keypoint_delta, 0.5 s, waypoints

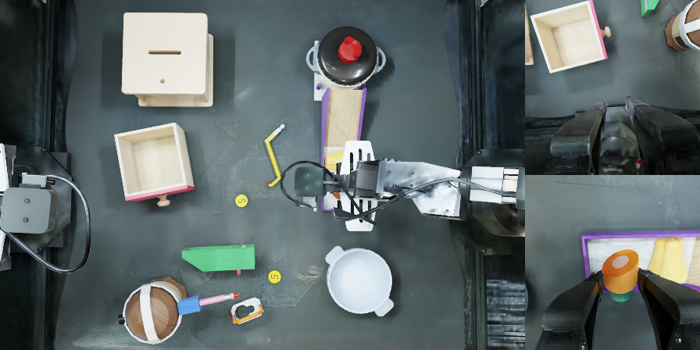R 157 804 23, -12 99 -3, 2 4 100, 29. L -295 604 -5, 34 94 -1, -1 0 -100, 19. Camera 854, 1 100 6, 100 -1 0

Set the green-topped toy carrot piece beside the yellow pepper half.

R498505501505500525504499468 L500500500500499504500499495
